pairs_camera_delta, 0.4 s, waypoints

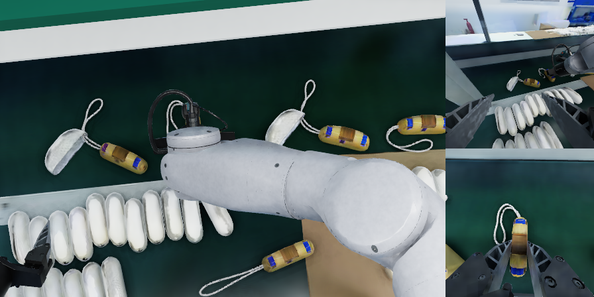R -54 -25 1056, -5 -18 98, 99 -10 3, 22. L -291 111 802, 11 -57 82, 99 12 -5, 83. Camera 1001, 0 -33 -95

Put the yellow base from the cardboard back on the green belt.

R: position x=-1 y=+1 z=+3 rotation rx=+0.3 ry=-0.2 rz=-0.6 grip=+17
